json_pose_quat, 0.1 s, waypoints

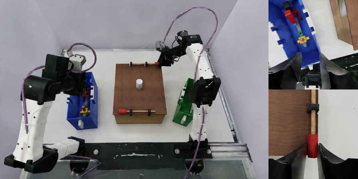R 455 -135 213, 9 80 -59, 99 0 15, 18. L 211 249 330, 61 -17 -78, -26 -96 0, 35. Camera -162 15 944, 51 -1 -86, -1 -100 0
{"right": {"position": [0.455, -0.135, 0.213], "rotation": [0.268, -0.606, -0.654, -0.365], "gripper": 0.018}, "left": {"position": [0.211, 0.249, 0.330], "rotation": [0.045, 0.934, -0.125, 0.331], "gripper": 0.035}}

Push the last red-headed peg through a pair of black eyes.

{"right": {"position": [0.456, -0.133, 0.213], "rotation": [0.257, -0.605, -0.657, -0.370], "gripper": 0.000}, "left": {"rotation": [0.044, 0.934, -0.127, 0.331], "gripper": 0.036}}
